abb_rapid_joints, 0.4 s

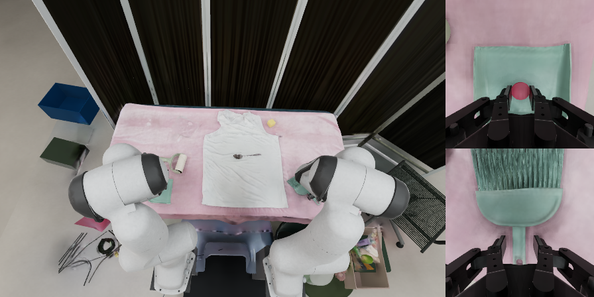R joints 3 11 -27 -159 23 168 -125, 324 -430 21, 0 0 -100, 57 -82 0, 42. L joints 22 5 2 -167 -2 172 68, 302 388 26, 0 0 -100, -100 -5 0, 26. Camera -89 50 1164, 50 1 -86, 6 -100 2
T_ROB_R: MoveAbsJ [3.3,10.6,-26.9,-159.4,22.8,168.1,-125.0], vmax, fine, tool0;
T_ROB_R: g_MoveTo 41.9;
T_ROB_L: MoveAbsJ [22.2,4.6,2.0,-167.3,-1.6,172.1,68.0], vmax, fine, tool0;
T_ROB_L: g_MoveTo 26.3;

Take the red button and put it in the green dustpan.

T_ROB_R: MoveAbsJ [2.8,10.3,-26.4,-159.4,23.6,167.6,-126.2], vmax, fine, tool0;
T_ROB_R: g_MoveTo 0.3;
T_ROB_L: MoveAbsJ [22.2,4.6,2.0,-167.3,-1.6,172.1,68.1], vmax, fine, tool0;
T_ROB_L: g_MoveTo 40.2;
